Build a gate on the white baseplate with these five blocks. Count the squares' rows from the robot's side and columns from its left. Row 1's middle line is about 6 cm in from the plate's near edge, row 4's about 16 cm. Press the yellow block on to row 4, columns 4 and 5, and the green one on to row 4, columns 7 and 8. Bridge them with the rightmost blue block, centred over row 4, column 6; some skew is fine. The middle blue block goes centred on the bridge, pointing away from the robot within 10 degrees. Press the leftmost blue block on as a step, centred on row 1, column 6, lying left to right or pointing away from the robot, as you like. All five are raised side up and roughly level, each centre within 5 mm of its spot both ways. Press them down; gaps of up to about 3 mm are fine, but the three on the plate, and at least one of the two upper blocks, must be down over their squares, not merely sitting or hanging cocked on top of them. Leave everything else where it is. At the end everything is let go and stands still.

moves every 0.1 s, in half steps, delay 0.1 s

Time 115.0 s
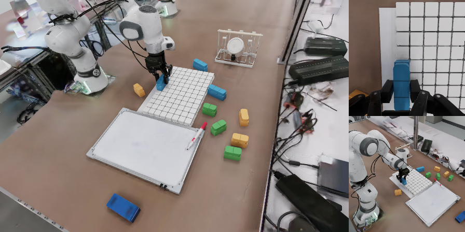C549 R471668457500600501592500461030e387519475

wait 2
R498506499
R498514499
R498516499
R498524499
R500530500
R500530500
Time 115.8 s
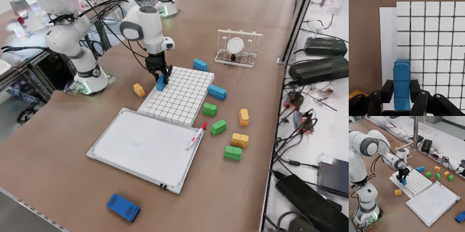C549 R471668457500600501592501461030e387519475

R500534500
R500534500
R500532500
R501522498
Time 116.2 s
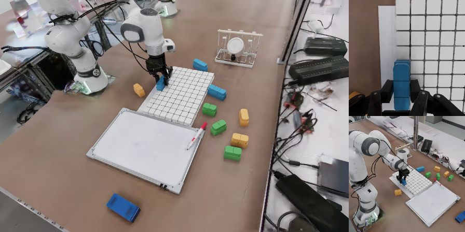C549 R471671457499600501592501461030e389520474

R499510497
R499508497
R499506497
R499506497
R499506497
R499506497
R499506497
R499506497
R499506497
R499506497
R499502497496500498517
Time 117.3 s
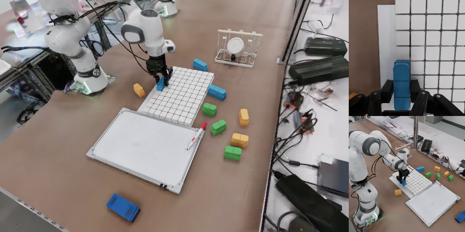C549 R471672457499600501592501461030e390520474

R499498497498500499517
R498484499498500499517
R498470499498502499511
R498442499498502499505
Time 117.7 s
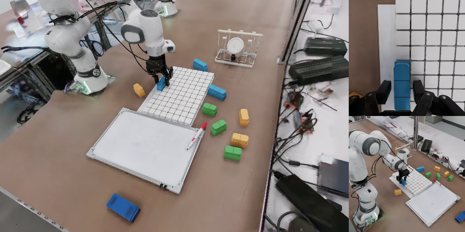C549 R471671457499600501592501461047e389520474

R498418499
R489422499498516499500
R482434500499530502500
R470456503501556503500
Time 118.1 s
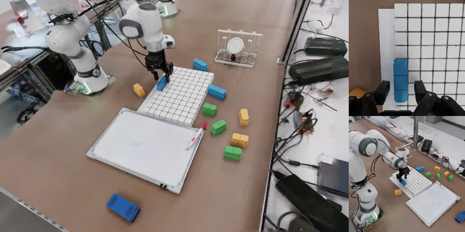C549 R472663456501600500590499457047e384518476

R458474504501576503500
R445484504501590503500
R434486503501596503500
R423486502502598501500
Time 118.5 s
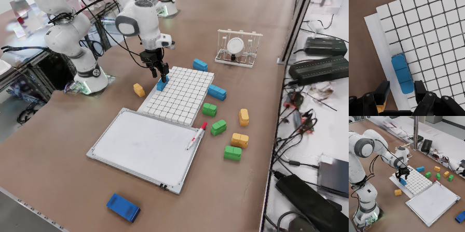C549 R467662454500600500567500426047e378517477

R415484501500600500500
R411482501500600500500
R411482501498600499500
R414482502498600499500
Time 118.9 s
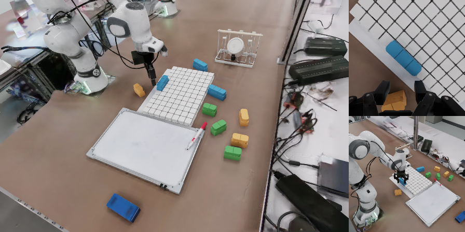C549 R456662453499600500524501403047e371517480

R417482501498600499500
R426482501498600499500
R431482500498600499500
R439484501498600499500
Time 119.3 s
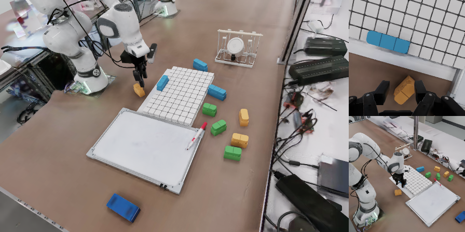C549 R447662452500600500476500403047e363517486

R445484502500598500500
R454486504499588502500
R460488505499578502500
R468502506499560502500
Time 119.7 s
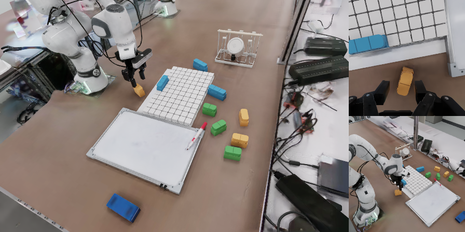C549 R441662451501600500436501423047e358518491

R474514507499544502500
R481518506501528503500
R491518505500518500500
R498512504500510500500
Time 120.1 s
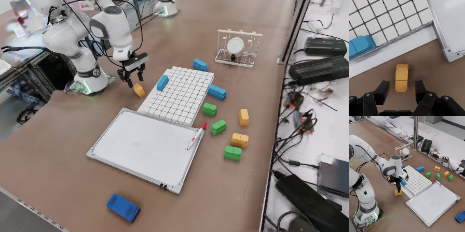C549 R437664452499600500425500434047e357518492

R500508504500508500500
R502504505500506500500
R503502504500506500500
R503502504500506500500
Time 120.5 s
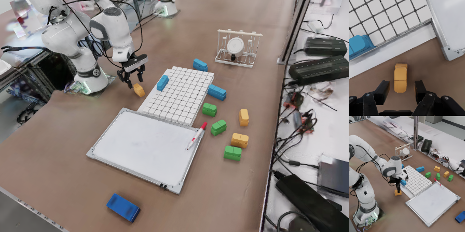C549 R437665452499600500424500435047e358518492

R503502504500506500500
R504502504500506500500
R504502504
R504502504
R504502504
R503502504
R503500504
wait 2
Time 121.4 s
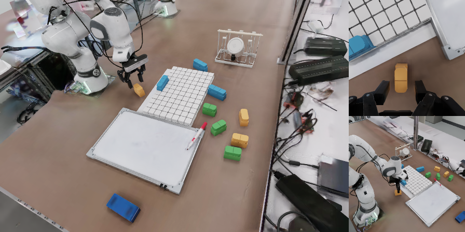C549 R437665452499600500423500436047e358518492

hold
R504516502
R504528504
R503538504500502500500
R500534504
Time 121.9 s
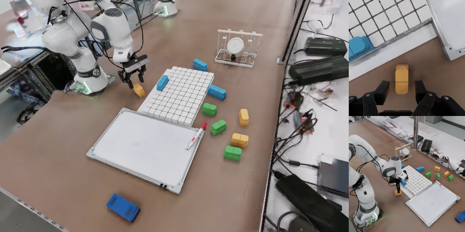C549 R438667452500600500423500436047e361518491

R498532504
R499528502
R499524502
R499524502
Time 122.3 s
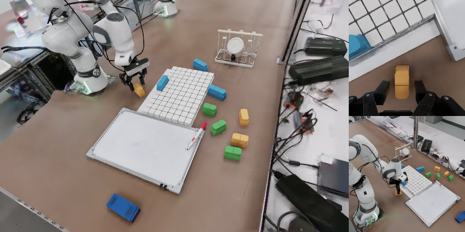C549 R438671452500600500422500437047e366517488

R497524501
R498524499
R498520499
R496514498
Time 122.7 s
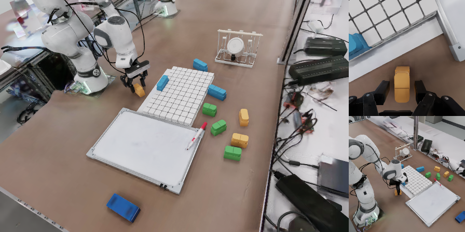C549 R438674453500600500422500437047e370517485

R498508499
hold
hold
hold
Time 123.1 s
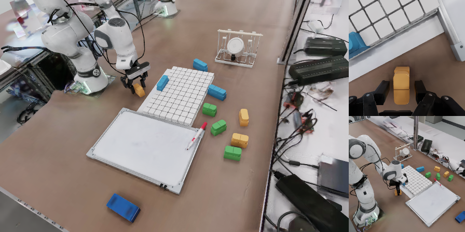C549 R438675453500600501422500437047e371517484

hold
R499500497498500499460
R499498497498500499460
R498498499500500500460
R496498500500500500463
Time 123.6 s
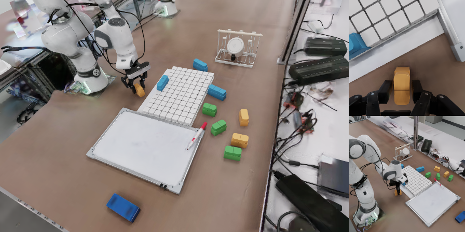C549 R438675453500600500422500437031e371517484

R496482500500500500470
R496466500500500500470
R498424499500500500470
R499388502
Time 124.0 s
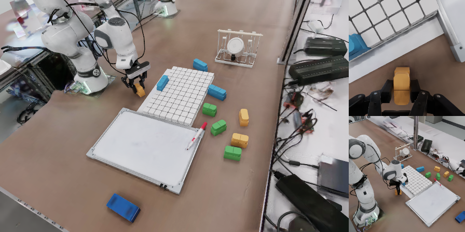C549 R438673452500600500422500438030e368517487

R527378504500516500490
R550384511499528497490
R592420521501550498490
R625454531504566502490
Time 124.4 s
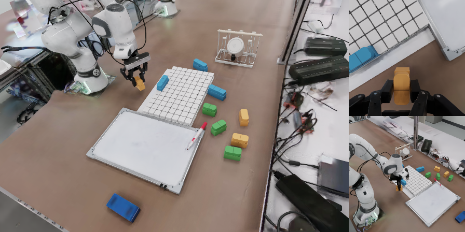C549 R445658451502600497415500448030e361518493

R653480533507578504490
R669498532509584504490
R679508526511586505490
R684512524513588506490
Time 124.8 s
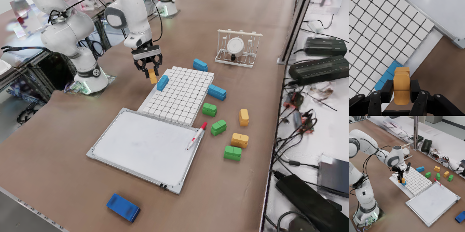C549 R467654455503600495401502486030e372518488

R672512522513584504490
R656512519513578506490
R621528513510562507490
R593542510507548508490
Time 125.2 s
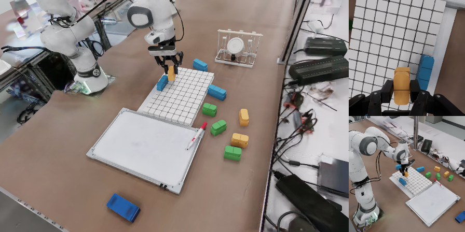C549 R491656457504600497404504526030e389520474

R557554510507532508490
R532558511505518507490
R517546506504508506490
R510534503
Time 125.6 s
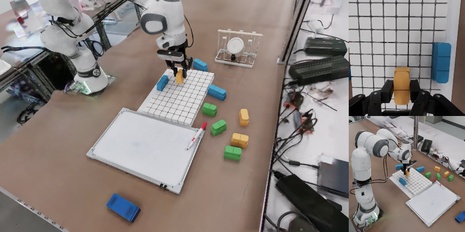C549 R497664458501600501408501539030e399525465

R509518500
R507510499
R507502499
R507500499
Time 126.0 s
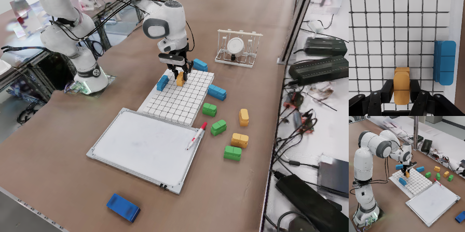C549 R497666458501600501408500539030e401526463

R507498499
R505500498
R504500500
R504500500
R504500500
R504500500
R505500498
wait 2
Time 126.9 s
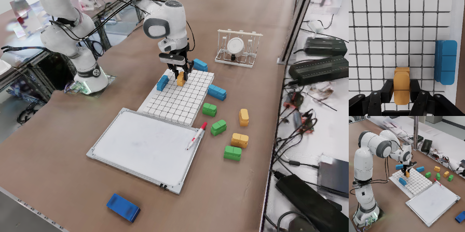C549 R498666458501600501408501539030e402526463

hold
hold
hold
hold
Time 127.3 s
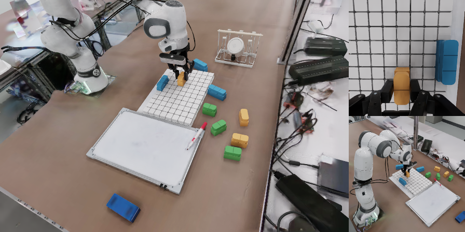C549 R498666458501600501408501539030e402526463

hold
R496500500
R496502500
R496504500501502503490
R496504500
R496504500
R496502500
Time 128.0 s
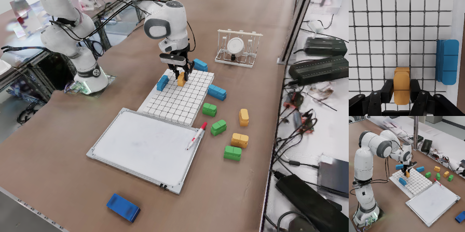C549 R498667458501600501408500540030e403527463

hold
hold
hold
hold
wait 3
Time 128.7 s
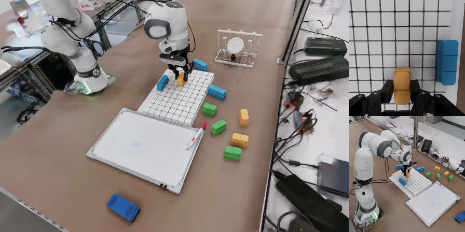C549 R498667458500600501408500540030e403527463

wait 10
R501500503
hold
hold
hold
hold
hold
hold
R500508500
R500516500
R500516500
R501524498
R501528498
